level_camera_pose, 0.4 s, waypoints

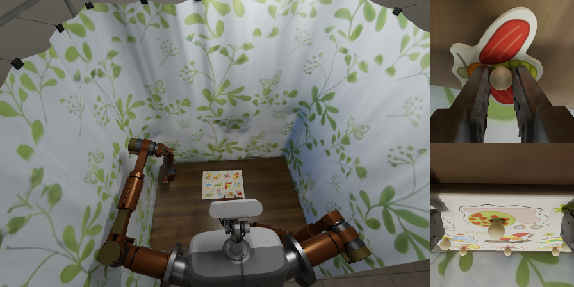R 75 1274 535, -2 71 71, -100 0 -3, 65. L -366 1230 665, -27 96 -10, 36 0 -93, 11. Camera 1298, -2 78 62, 100 2 0
R519818384498571571400500497065 L409807416473596490536500407011

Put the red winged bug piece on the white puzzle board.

R519819383499572570400500498065 L446811398480596479569498428000
